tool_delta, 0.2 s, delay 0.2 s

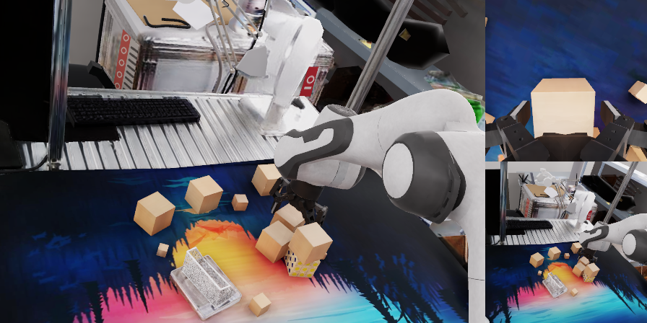R 353 780 899, 0 100 0, 76 0 -66, 85. Camera 822, 17 57 80, 96 -29 0

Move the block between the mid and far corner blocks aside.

R499499499500500500500
